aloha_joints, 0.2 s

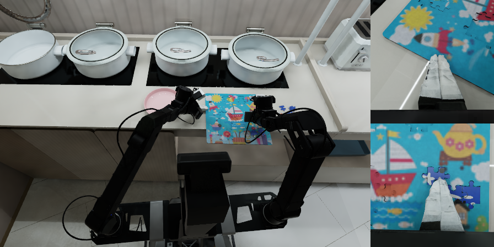R joints 4 110 -51 -12 -6 7, 426 -316 25, 67 -5 -74, -9 -100 -1, 0. L joints -36 151 -118 -1 -27 17, 490 -102 14, 36 -79 -50, -91 -41 -1, 0. Camera -113 44 809, 54 -4 -84, -6 -100 0
[-0.628, 2.643, -2.062, -0.020, -0.463, 0.291, 0.00, 0.064, 1.916, -0.893, -0.215, -0.108, 0.129, 0.00]

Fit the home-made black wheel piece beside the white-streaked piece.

[-0.628, 2.651, -2.072, -0.004, -0.458, 0.289, 0.00, 0.056, 1.939, -0.918, -0.203, -0.103, 0.123, 0.00]
